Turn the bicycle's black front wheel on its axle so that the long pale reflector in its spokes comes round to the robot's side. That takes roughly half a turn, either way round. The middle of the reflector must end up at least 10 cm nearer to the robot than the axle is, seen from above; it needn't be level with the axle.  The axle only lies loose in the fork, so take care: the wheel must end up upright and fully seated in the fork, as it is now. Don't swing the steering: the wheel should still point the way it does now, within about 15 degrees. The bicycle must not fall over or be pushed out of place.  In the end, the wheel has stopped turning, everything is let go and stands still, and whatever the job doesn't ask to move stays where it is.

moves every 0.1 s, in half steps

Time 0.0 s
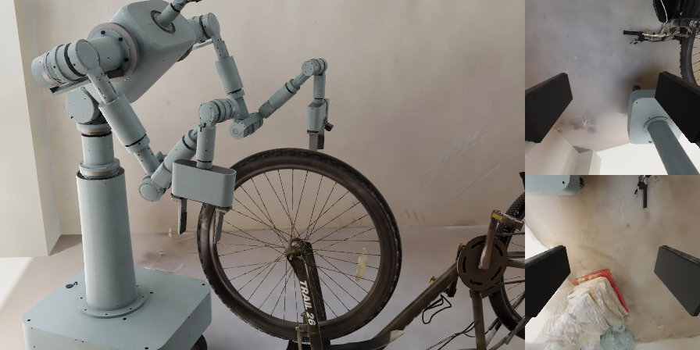C520 R462669594490600500593509464088e427653638 L550675785499600500467500406087e492653811

R501502496498502501500e497502499
R501512491493504505500e494504500 L501496497
R497522475484508510500e487508498 L501496497
R496530461477510513500e480512497
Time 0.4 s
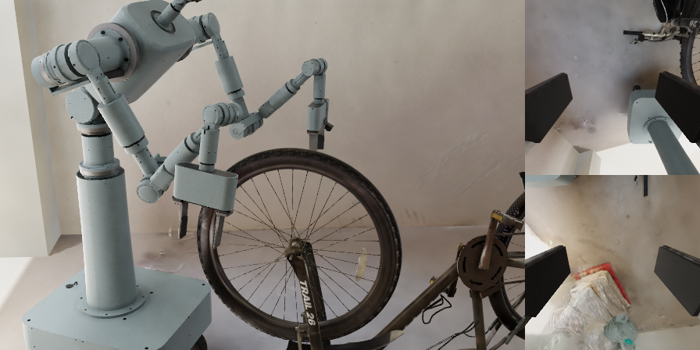C520 R462672589486599491591509460088e425654637 L550675785499600500467500406088e492653811

R496534448468512516500e472516493
R496536436458512519500e467518491
R494536425450508520500e458522490
R499530420443502519500e454522489
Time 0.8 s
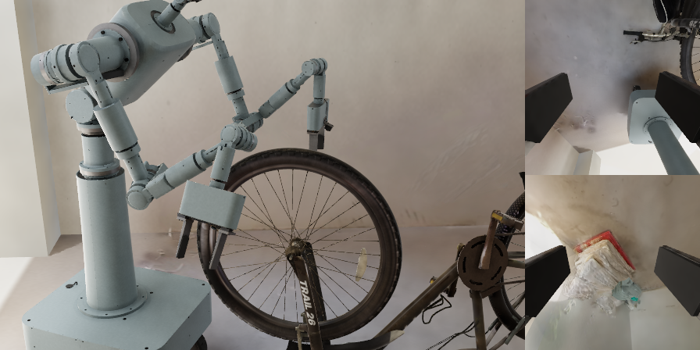C520 R462678573473587459587504450088e417658635 L550675784499600500467500406088e492653811

R509524420438496516500e447522489
R520516425431486514500e445522488
R537508438428474513500e438522486
R558506462429464511500e438520486
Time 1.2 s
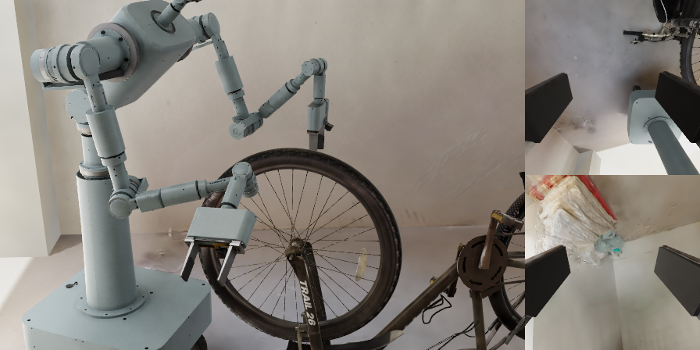C520 R469679556475550417593487465088e405663631 L550675784499600500467500406088e492653811

R580512492431450510500e434518488
R598524530440438511500e432516489
R606548574447428511500e432512489
R606580621456418514500e428510490
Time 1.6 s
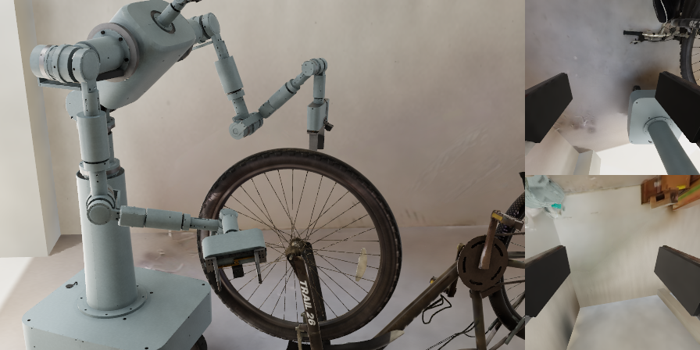C520 R491685566521507402597488520088e390666628 L550675784499600500467500406088e492653811

R588614666468412518500e429508492
R559642698478410521500e433504490
R517670722486410526500e435502492
R469690737495412532500e436500493
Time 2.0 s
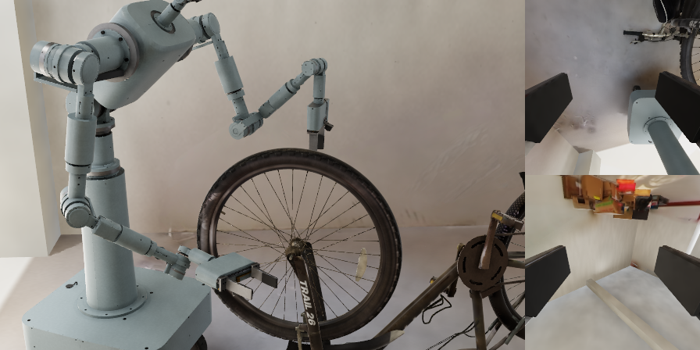C520 R502716609578502437562509578088e376667626 L550675784499600500467500406088e492653811

R421698735500418536500e441498496
R382692721504426539500e445496496
R356672695505434538500e452496496
R338654669507444538500e456494497
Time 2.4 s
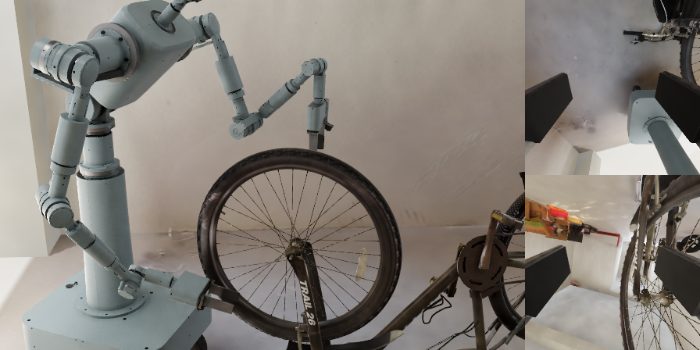C520 R477755654595528487509517598088e365666624 L550675784499600500467500406088e492653811

R338630635506454534500e464496500
R360596600503464526500e472496499
R389568570503474520500e480496499
R435538538502486512500e489498500
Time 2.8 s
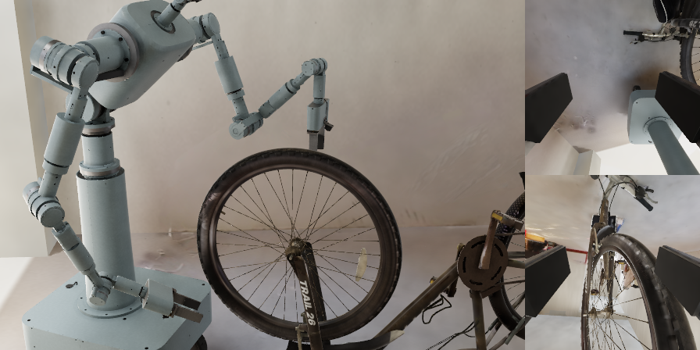C520 R450774673588545511481514597088e360665624 L550675784499600500467500406088e492653811

R476514515502496506500e494500502
R496504506
hold
R499500504
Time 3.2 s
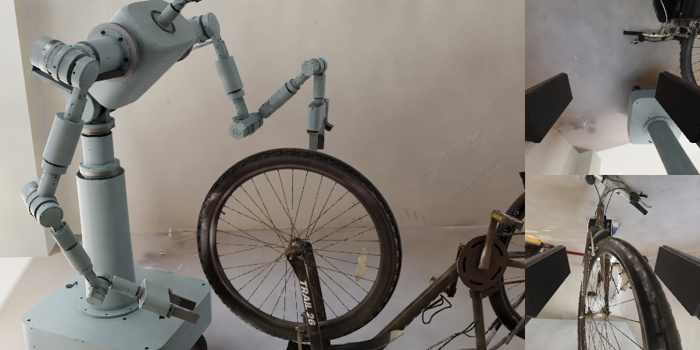C520 R448775675588546512479513597088e358665624 L550675784499600500467500406088e492653811

R499500504
hold
R500492517500506500500
R500480534500510500500
R501472551500514500500
R504466558502516499500
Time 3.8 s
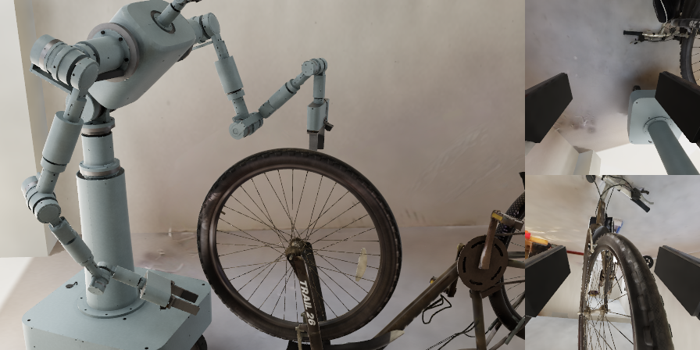C520 R449771683588546506487514598088e355665632 L550675784499600500467500406088e492653811

R509462565503518501500
R514460567501520502500e473490589
R521460563502518499500e485490588
R527462556502518499500
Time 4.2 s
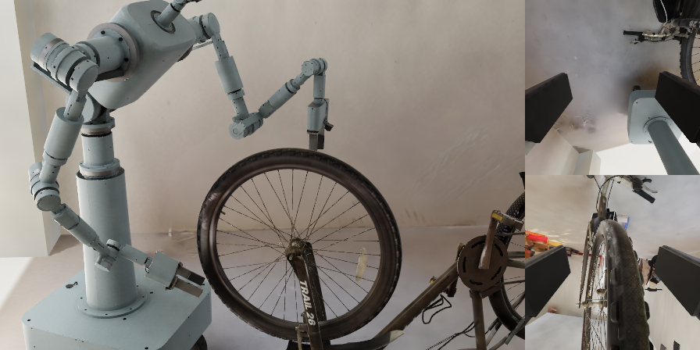C520 R452763696588546494500513599088e351664648 L550675784499600500467500406088e492653811

R535466543503510501500
R543468531
R539474514
R532480505
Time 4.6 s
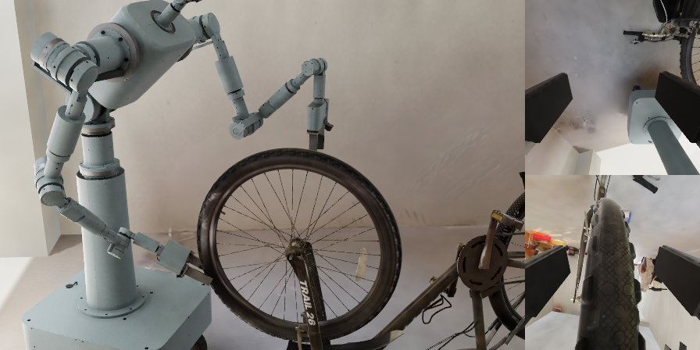C520 R460756701588546492503512599088e351663654 L550675784499600500467500406088e492653811

R522486501
R515490499e508504493
R509494501e510504492
R503498501
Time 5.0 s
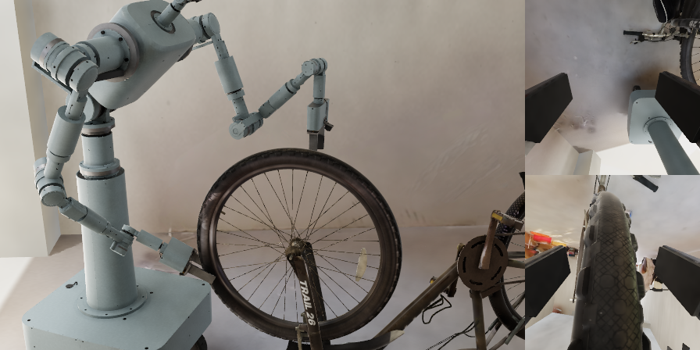C520 R462755701588547491503512599088e352663654 L550675784499600500467500406088e492653811

hold
hold
hold
R499500498500500500474
R499500496500500500474
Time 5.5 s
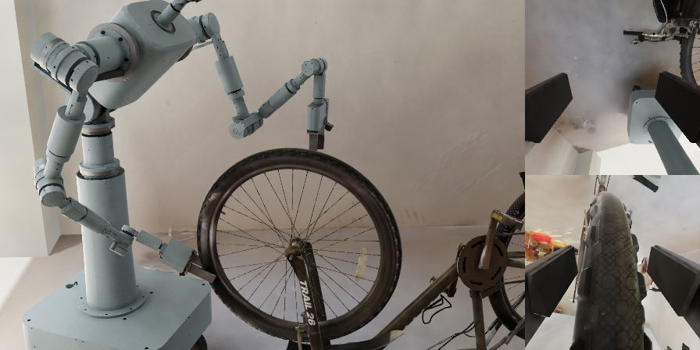C520 R462755700588547491503512599069e352663654 L550675784499600500467500406088e492653811

R499500496500500500490
R501500497500500500479
R500500500500500500480
R500500500500500500493
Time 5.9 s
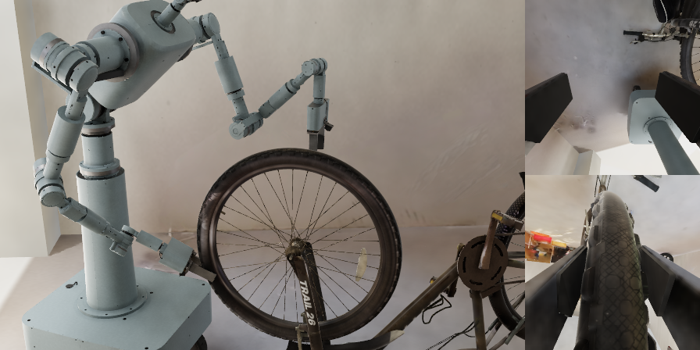C520 R462755700588547491503512599047e351663653 L550675784499600500467500406088e492653811

hold
hold
hold
R500500500500500500507
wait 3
R494488502500500500509
R490476502501500497500
R486458503505498496500
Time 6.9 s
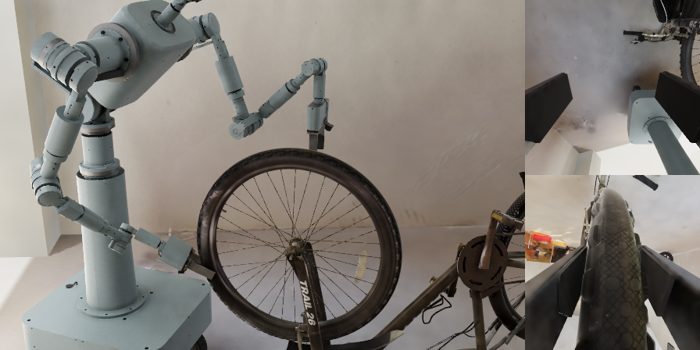C520 R461752700588547492503511599048e348662652 L550675784499600500467500406088e492653811

R483446506505498496500
R481432505507498495500
R479424508507496495500
R483414506508498493500
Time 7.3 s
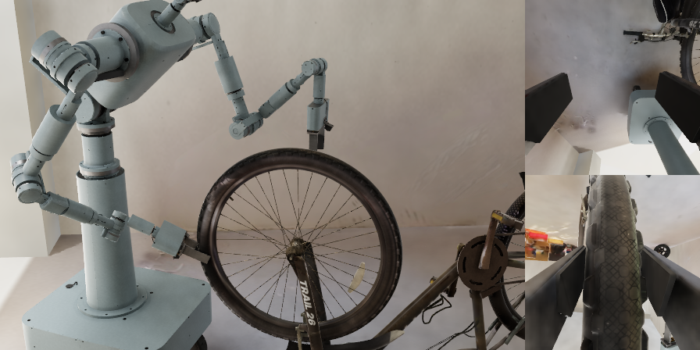C520 R457736702590543496502505600048e337658649 L550675784499600500467500406088e492653811

R489408504509500495500
R497404503509500495500
R501402502510500492500
R512400498510502492500
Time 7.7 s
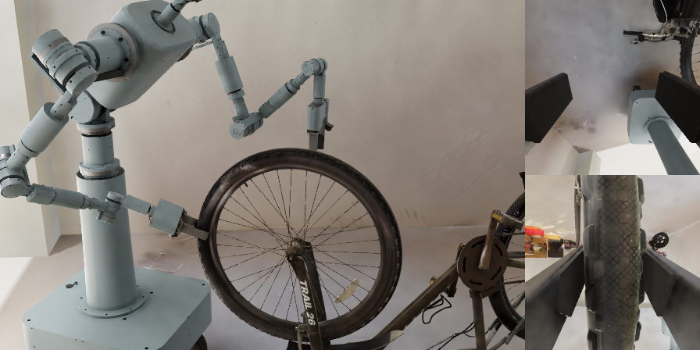C520 R458715703592539499501499600048e326653647 L550675784499600500467500406088e492653811

R516404496511502494500e458472519
R524406496511502494500e464472530
R530408489511506494500
R538412488508506493500
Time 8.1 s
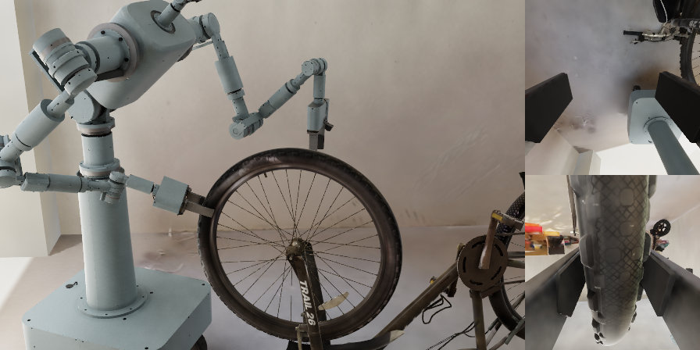C520 R464694702594534500503491600048e320648653 L550675784499600500467500406088e492653811

R543416489508506493500
R546420487509506495500
R553422487509506495500e501482568
R552434485508506499500e506478581
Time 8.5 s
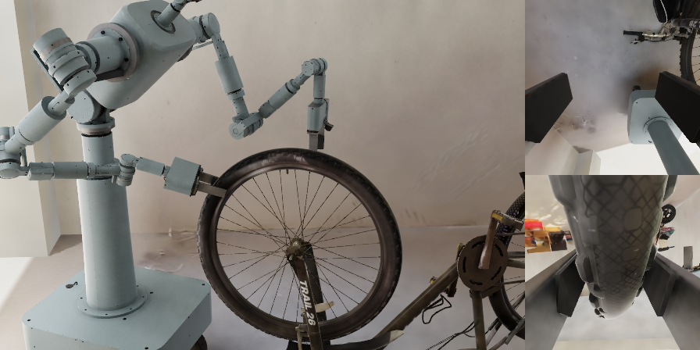C520 R474676699595530498506485599048e321645664 L550675784499600500467500406088e492653811

R553442483507506502500
R550450484506506504500
R548456485505506509500
R542466487504504511500e541510538
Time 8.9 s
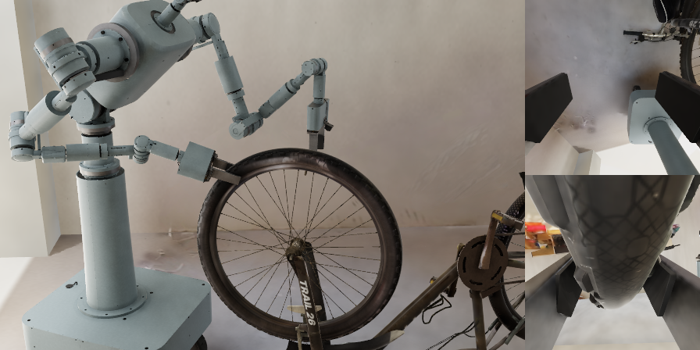C520 R485666696594534496510482598048e326641681 L550675784499600500467500406088e492653811

R540470488507504512500e554540495
R536470493505500509500
R531474493505500509500
R527482492503500509500e555536487
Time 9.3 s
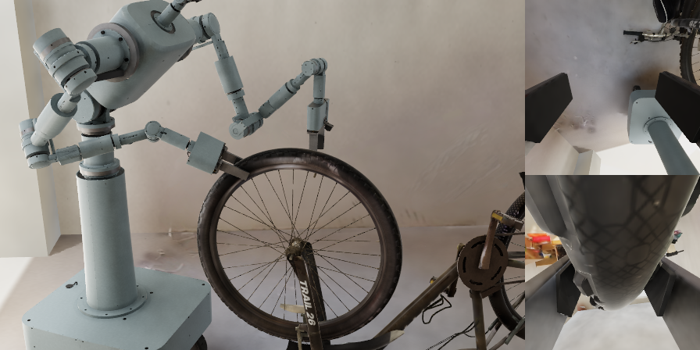C520 R492662695590543497513480597048e336647683 L550675784499600500467500406088e492653811

R527484492503502508500e561542476
R528482494503500508500
R525484493503500509500
R526484490503502508500e564528488
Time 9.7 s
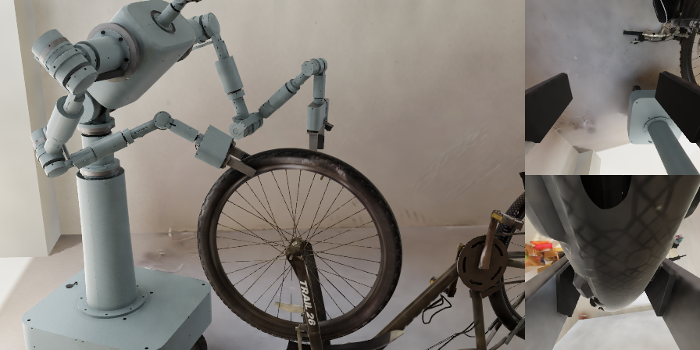C520 R497659693587549498515479597048e348652682 L550675784499600500467500406088e492653811

R525486493503502508500e571536474
R521484494501500504500
R521488494502500506500
R523490494502500510500e569520486
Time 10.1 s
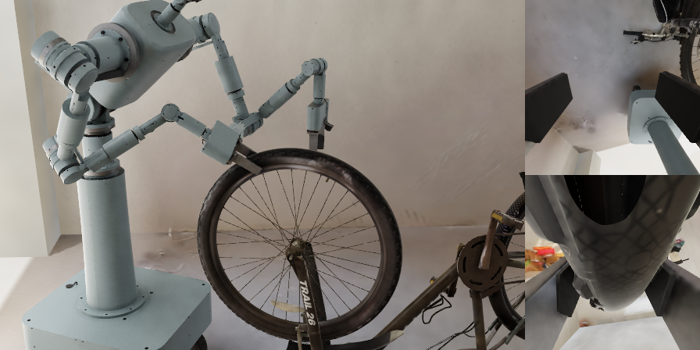C520 R501657692584554498516478596048e360657680 L550675784499600500467500406088e492653811

R527488492503500509500e583526472
R529486492503500508500
R529486492503500508500
R527488492503500509500e578512480
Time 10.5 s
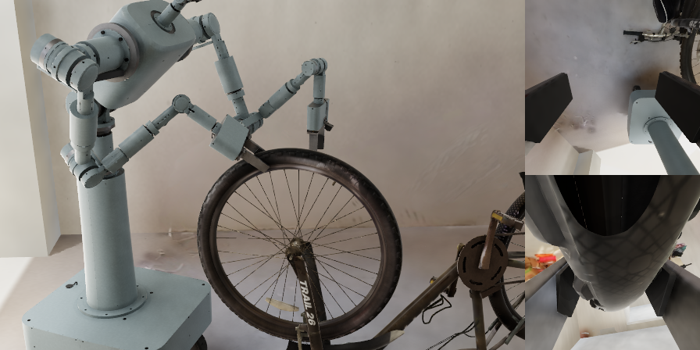C520 R507655691580560500518477596048e374659679 L550675784499600500467500406088e492653811

R519492495503502508500e574518456
R525488493499500504500
R527490492501500508500
R526492490503500509500e576502470
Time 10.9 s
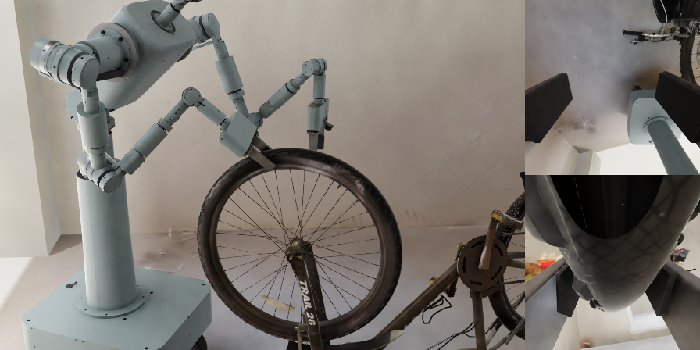C520 R511653690576566501519477595048e389660674 L550675784499600500467500406088e492653811

R529492492503500508500e579502459
R531488491501500508500
R528490490502500510500
R521492494502500506500e560496461
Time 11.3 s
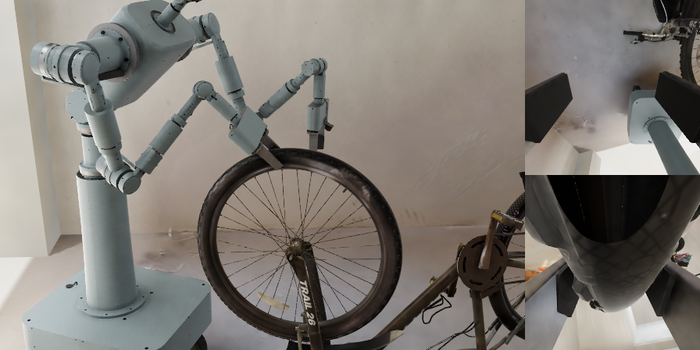C520 R516652688571571502521476595048e404659668 L550675784499600500467500406088e492653811

R521496492500502506500e557494458
R527494492501500508500
R528494490503500509500
R527494492503500509500e561482467
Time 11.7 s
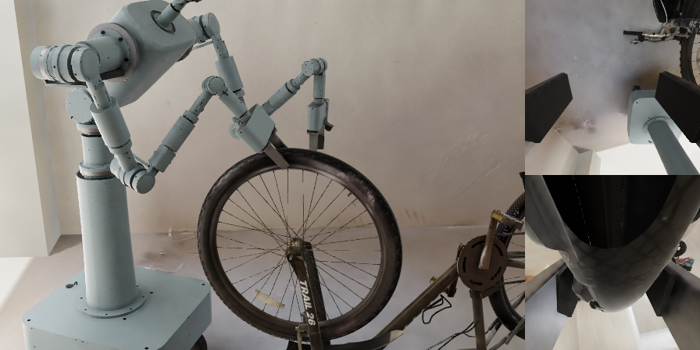C520 R521652687566575503523476594048e415657663 L550675784499600500467500406088e492653811

R529496492502500510500e563482458
R528496490502500510500
R521496492502500506500
R521498492502500506500e542484463
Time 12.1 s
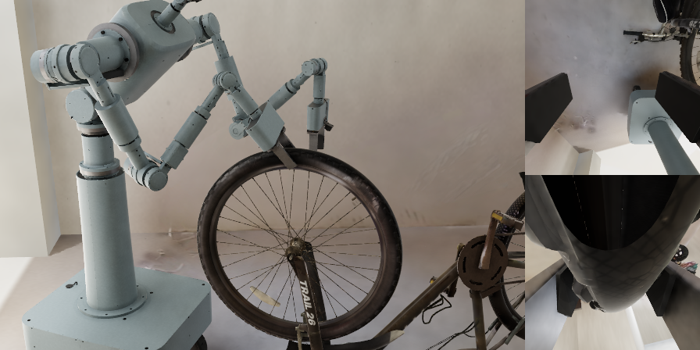C520 R526651685561579505525475594048e425653659 L550675784499600500467500406088e492653811

R524500491502500510500e556478450
R529498487502500510500
R529498492501500508500
R527498492502500510500e548472463
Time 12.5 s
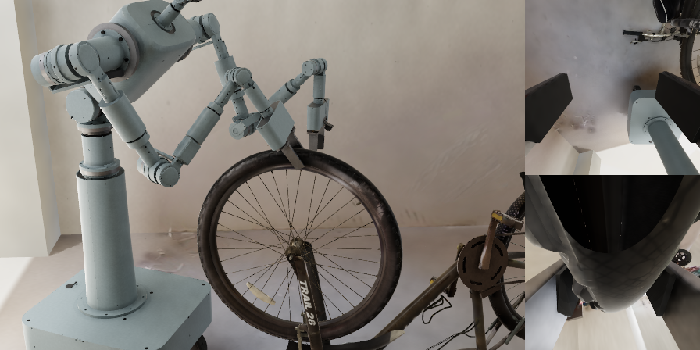C520 R532651684554584506527476593048e434648653 L550675784499600500467500406088e492653811

R525498493502500510500e552470449
R520500491500500506500
R521500492502500506500
R524504491502500510500e537470461
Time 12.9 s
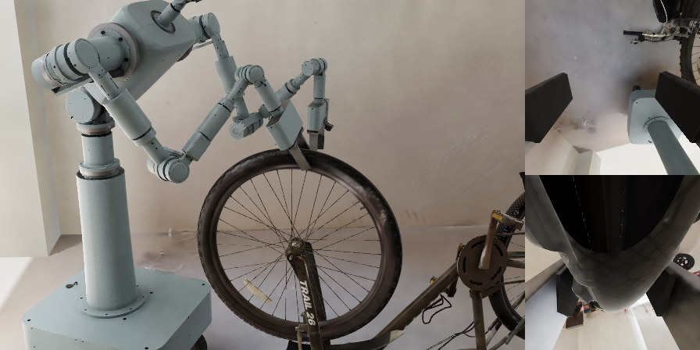C520 R537652683549587507529476593048e442643647 L550675784499600500467500406088e492653811

R526504490502500510500e545464449
R529504485502500510500
R526502490502500510500
R527502492502500510500e536462464
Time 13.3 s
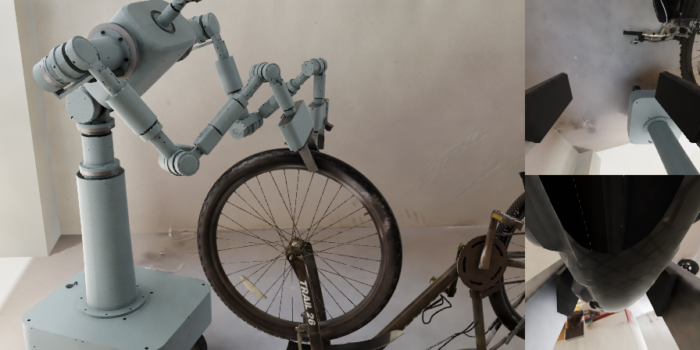C520 R542653681542590509531476592048e449636641 L550675784499600500467500406088e492653811

R519502493502500506500e533466450
R521502486500500506500
R523506492502500510500
R527506492502500510500e531458469
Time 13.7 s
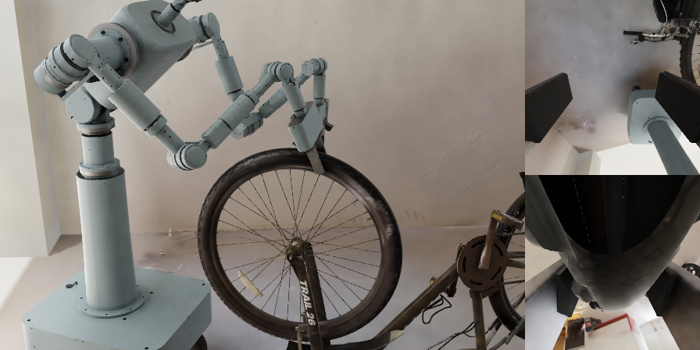C520 R547654680536593511532477592048e455629635 L550675784499600500467500406088e492653811

R525506493502500510500e532454459
R522506485502500510500
R522504490503500508500
R519504493500500506500e522462477
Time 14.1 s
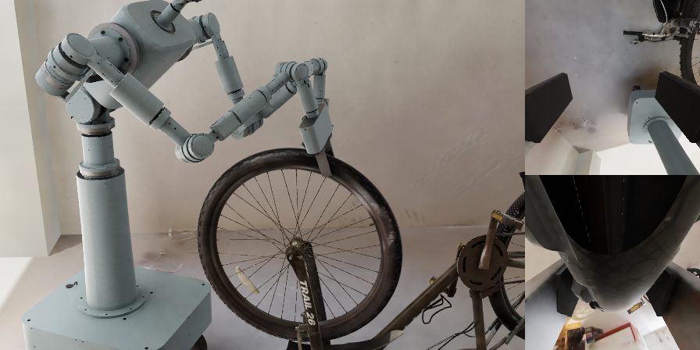C520 R552656678530595513534477591048e460621631 L550675784499600500467500406088e492653811

R509502497e518466468
R510502492499500504500
R512506493
R513504495502498506500
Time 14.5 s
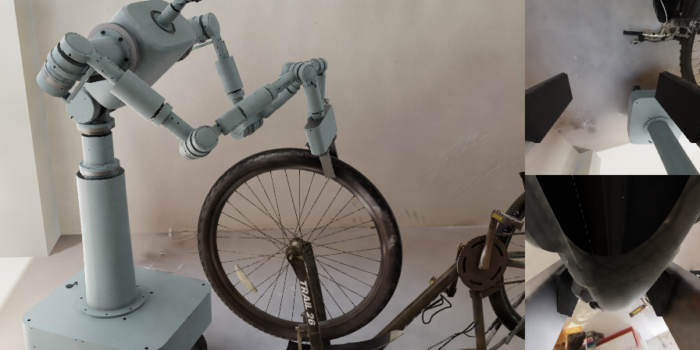C520 R554657678526596513535478591048e464616627 L550675784499600500467500406088e492653811

R511504496502498506500e517464481
R511504496499500504500e516462475
R512504491
R509502495501500504500
